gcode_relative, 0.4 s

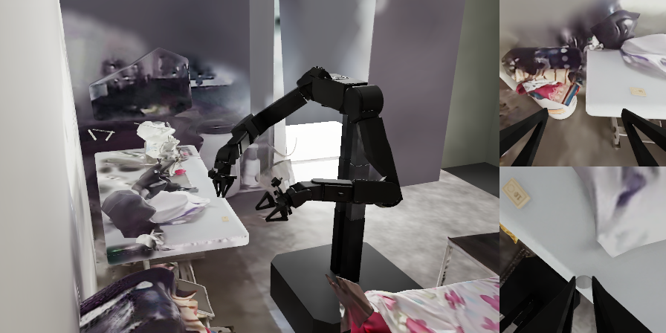R 516 -37 36, 23 25 -94, 65 -76 -4, 21. L 440 273 81, 93 1 -37, 1 -100 0, 99. Camera 972 1636 798, -31 -89 -34, -94 33 0

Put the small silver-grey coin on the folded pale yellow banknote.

T1 G91 G1 X4.6 Y94.4 Z-2.5 A1.5 B-3.3 C6.0 S10.6
T2 G91 G1 X-0.3 Y-0.1 Z-0.1 A0.0 B0.0 C0.0 S99.8
